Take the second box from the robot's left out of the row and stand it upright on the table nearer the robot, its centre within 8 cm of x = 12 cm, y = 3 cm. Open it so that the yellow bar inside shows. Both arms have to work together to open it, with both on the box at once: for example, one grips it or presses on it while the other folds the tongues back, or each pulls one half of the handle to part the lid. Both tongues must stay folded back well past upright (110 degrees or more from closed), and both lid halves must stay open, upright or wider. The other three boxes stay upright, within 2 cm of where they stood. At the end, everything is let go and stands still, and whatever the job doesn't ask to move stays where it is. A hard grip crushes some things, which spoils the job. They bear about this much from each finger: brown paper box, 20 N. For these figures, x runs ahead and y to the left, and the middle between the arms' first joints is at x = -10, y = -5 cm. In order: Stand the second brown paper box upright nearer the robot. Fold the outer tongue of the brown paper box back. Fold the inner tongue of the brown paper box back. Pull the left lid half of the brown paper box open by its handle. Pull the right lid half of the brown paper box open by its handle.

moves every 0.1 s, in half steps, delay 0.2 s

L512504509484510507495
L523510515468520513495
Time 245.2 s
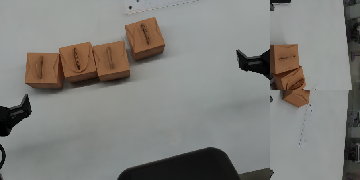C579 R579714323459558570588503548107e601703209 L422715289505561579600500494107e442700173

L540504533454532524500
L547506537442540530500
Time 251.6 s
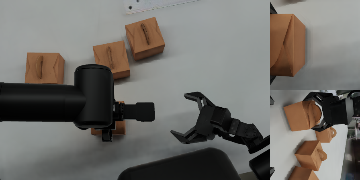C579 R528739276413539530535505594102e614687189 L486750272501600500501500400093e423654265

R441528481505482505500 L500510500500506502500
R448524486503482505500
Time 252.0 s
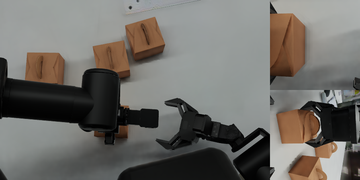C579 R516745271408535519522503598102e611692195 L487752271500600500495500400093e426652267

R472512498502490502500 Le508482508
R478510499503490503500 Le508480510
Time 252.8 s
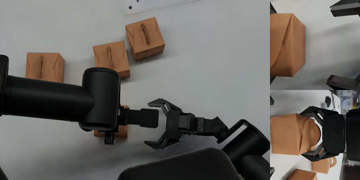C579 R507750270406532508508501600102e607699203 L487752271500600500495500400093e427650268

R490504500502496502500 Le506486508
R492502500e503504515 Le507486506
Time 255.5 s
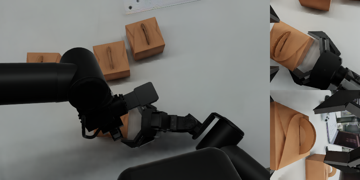C579 R490754271405531505505500600102e600705214 L487733271500600500545500411078e422638267

R496500501500500500487e509500516 L500500502500424500500
R500502500500498498490 L497502497500416500500
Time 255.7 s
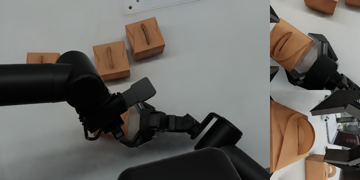C579 R489753271405530505505500600101e600705214 L487733272500600500558500419078e420638265

L498502491498416500500
L498502489496416499500e458552452
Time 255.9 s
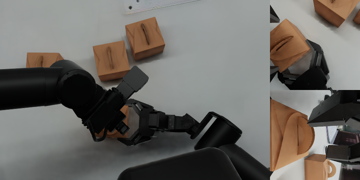C579 R488753271405531505505500600093e601705216 L487733273500600501579501439078e417639262

L500502492498416500500e464556451
R500500498500500500506 L506500491498450498500
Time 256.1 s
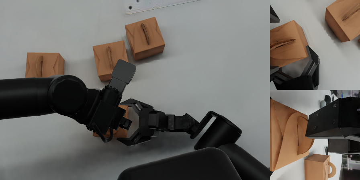C579 R488753271405531505505500600093e601705216 L487733273499600501594501466078e413643258

L507500489498488498500
L502498498
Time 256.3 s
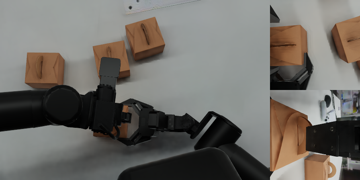C579 R488753271405531505505500600093e601705216 L486734272499600501600501492078e410647254

hold
hold
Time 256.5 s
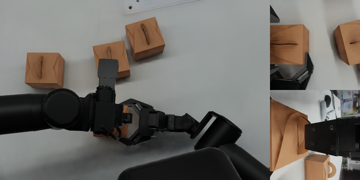C579 R488753271405531505505500600093e601705216 L487734271499600500600501495078e409649253

L501514486
L499528475500498500500
L499534467
L499524475
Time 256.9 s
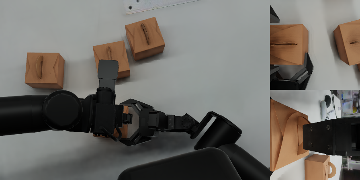C579 R488753271405531505505500600093e601705216 L487735271499600501600501495078e409650253

L499520485
L500520492
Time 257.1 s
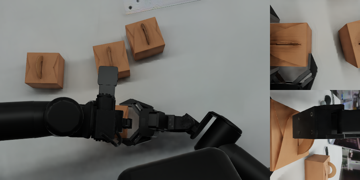C579 R488753271405531505505500600093e601705216 L487738268499600501600501496078e409652252

L499520494
L501516494e505498507
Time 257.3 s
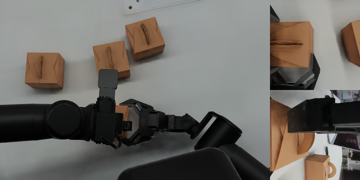C579 R488753271405531505505500600093e601705216 L487740267500600501600501495078e409653252

L501512496e505494507
L498510500
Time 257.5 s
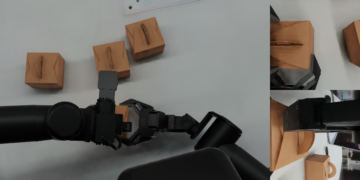C579 R488753271405531505505500600093e601705216 L487742266500600500600500496078e409653252

L498512500
L500512498
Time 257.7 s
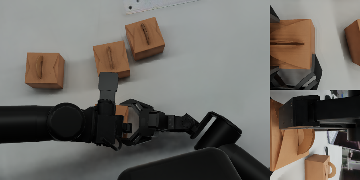C579 R488753271405531505505500600093e601705216 L487743266500600500600500496078e410653253

L501508496498498500478
L500504498500498500478
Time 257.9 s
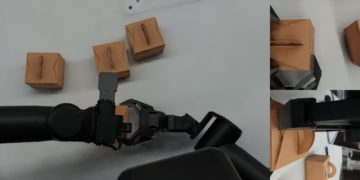C579 R488753271405531505505500600093e601705216 L486744266499600501600501496078e410653253

L500502500500500500484
L498502500500500500495
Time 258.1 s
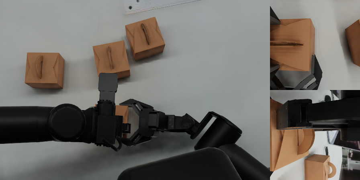C579 R488753271405531505505500600094e601705216 L487745266500600500600500496067e410654253

L498504500500500500495
hold
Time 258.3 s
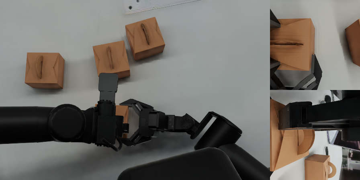C579 R488753271405531505505500600094e601705216 L487744266500600500600500496061e410654253

L498504500500500500506
L498504500
L498504500
L498502500
L498502500
L500504500
L500504500
L498504500
L498504500
L500494500
L500484502
L500466508
L501452515
L500450527
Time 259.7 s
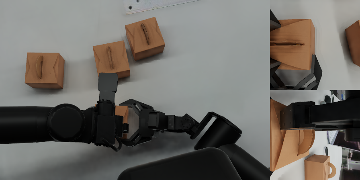C579 R488753271405531505505500600094e601705216 L487743265500600500600500496060e410653252

L500452535
L501464539
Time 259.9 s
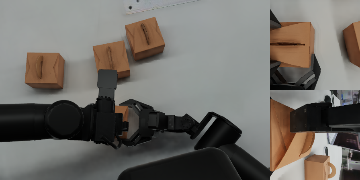C579 R488753271405531505505500600094e601705216 L487738267500600499600500496060e409650253

L503476542
L500488527502500500514
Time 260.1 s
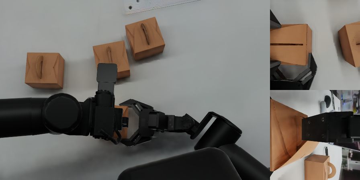C579 R488753271405531505505500600094e601705216 L487734270500600499600500496059e409648253

L499494514502500500510
L500512482500500500506e500496500
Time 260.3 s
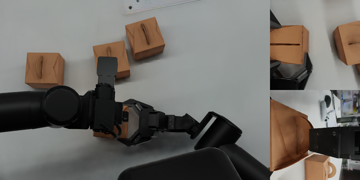C579 R488753271405531505505500600093e601705216 L487732273500600500600500496060e409646254

L499530461e497508495
L499520475498502500483
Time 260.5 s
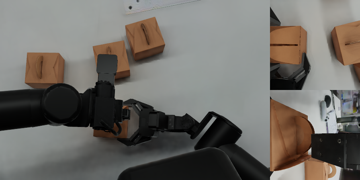C579 R488753271405531505505500600093e601705216 L487732273500600501600500497069e410646254

L500502502498500500483
L502494546500500500488
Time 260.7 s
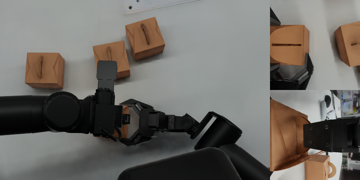C579 R488753271405531505505500600093e601705216 L487735269500600500600500496064e409646254

L504494566
L502494562
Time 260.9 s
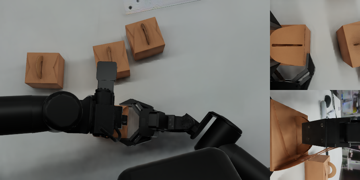C579 R488753271405531505505500600093e601705216 L487735271500600499600500496054e410646255

L501496558
L504500564
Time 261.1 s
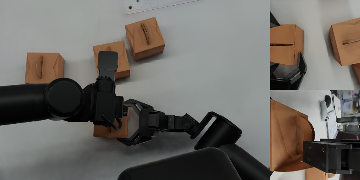C579 R488753271405531505505500600094e601705216 L487734277500600499600500496052e412645257

L503502560
L503504544
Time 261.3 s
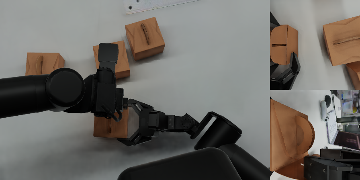C579 R488753271405531505505500600093e601705216 L487735283500600499600500496052e414644259

L501498521502500500527
L500492508502500500527e498504498
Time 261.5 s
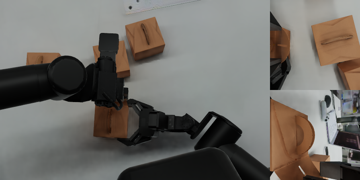C579 R488753271405531505505500600093e601705216 L487735288500600500600500496052e416643261

L499502475500500500519e487516487
L499516451500500500505
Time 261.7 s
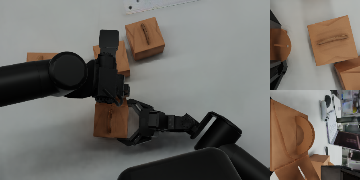C579 R488753271405531505505500600093e601705216 L487735290500600500600500496067e416644261

L502516455
L500520465
